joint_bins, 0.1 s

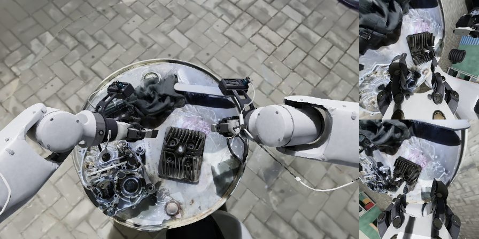R joints 52 -35 -47 -123 69 46 18, 402 -177 128, 34 25 -91, -15 -94 -31, 60. L joints 151 57 -147 -84 -53 -11 -48, 456 33 148, -4 -64 -76, -55 -63 55, 57. Camera 277 -7 765, 28 -9 -96, -32 -95 -1

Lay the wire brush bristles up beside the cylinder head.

130 125 123 136 111 112 142 128 132 122 126 126 121 126 132 123
